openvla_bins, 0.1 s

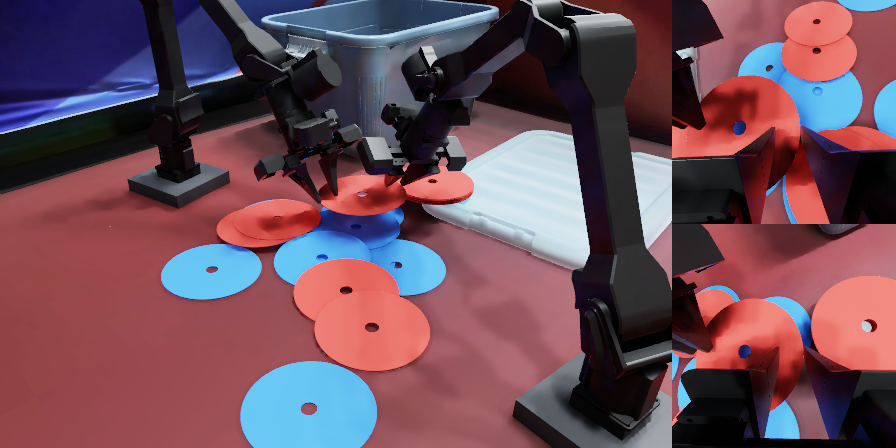R 105 -75 990, -31 54 78, 90 -8 42, 27. L -17 -52 956, 40 92 2, -86 38 -34, 27. Camera 499, 0 -87 -49

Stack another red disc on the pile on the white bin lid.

145 121 139 128 128 128 76 145 121 139 129 129 125 76
